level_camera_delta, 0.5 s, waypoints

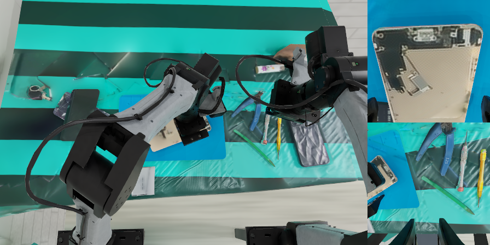R 201 642 237, -27 95 13, 94 29 -17, 21. L 4 785 251, -1 100 -2, 38 -1 -92, 92. Camera 814, 0 95 31, 100 0 0

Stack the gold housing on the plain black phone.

R500500500500500500501 L502509502501500499501
